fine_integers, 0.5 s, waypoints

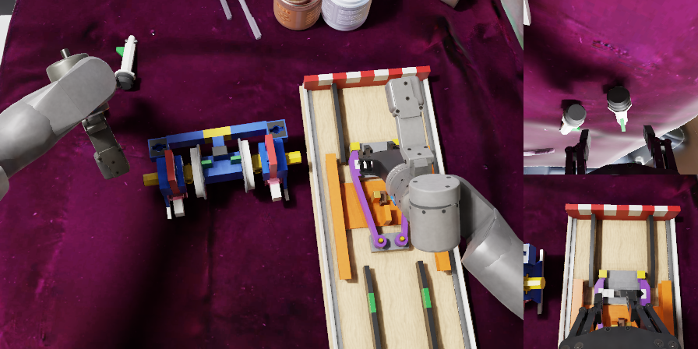R 503 -146 127, 60 13 -79, 21 -98 0, 29. L 593 323 73, 36 20 -91, -46 89 1, 66. Camera 126 13 1113, 32 2 -95, 6 -100 0
50299,-14649,12707,-28960,-3092,-9883,2935,59280,32266,7317,-6474,26447,1578,6564

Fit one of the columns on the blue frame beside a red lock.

50300,-14638,12710,-28956,-3093,-9884,2998,59971,33450,5704,-7626,26071,1806,6558
